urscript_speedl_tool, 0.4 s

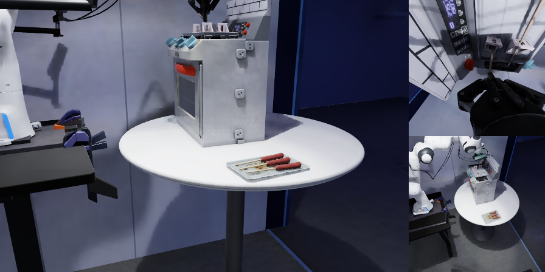R 3 -79 1393, 4 86 51, -95 18 -24, 4. Camera 367, 0 29 96, 100 0 0

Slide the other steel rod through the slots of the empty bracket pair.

speedl(in_tool([0.030, -0.008, 0.015, 0.01, 0.23, -0.03]), a=5)
rq_move(254)
